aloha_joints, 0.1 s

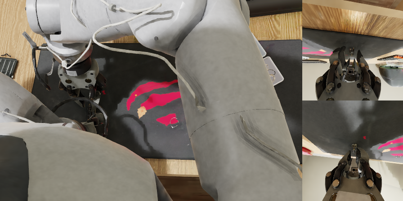R joints 7 -104 -41 -57 71 44 52, 318 97 35, -32 7 -94, 8 -99 -10, 15. L joints -5 -77 44 -123 69 -41 -67, 263 90 27, 42 5 -90, -12 99 0, 30. Camera 5 -201 849, 36 18 -92, 7 -98 -17
[-0.083, -1.342, 0.763, -2.144, 1.207, -0.708, -1.176, 0.25, 0.115, -1.820, -0.709, -0.990, 1.243, 0.763, 0.900, 0.13]

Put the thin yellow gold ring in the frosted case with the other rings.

[-0.068, -1.348, 0.773, -2.125, 1.225, -0.702, -1.167, 0.24, 0.094, -1.830, -0.720, -0.965, 1.236, 0.754, 0.899, 0.12]
